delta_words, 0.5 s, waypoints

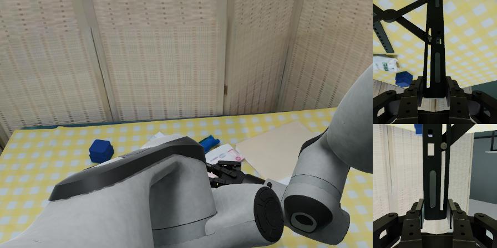R 15 581 491, -86 1 51, -51 -1 -86, 27. L -88 573 359, -56 71 44, -61 1 -79, 26. Camera 798, -3 65 76, 100 4 0

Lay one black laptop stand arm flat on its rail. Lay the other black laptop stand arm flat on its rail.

R left 46 down 1 away 34 tipnear 9 tipright 13 close 26 L left 44 down 2 away 38 tipnear 10 tipright 12 close 26
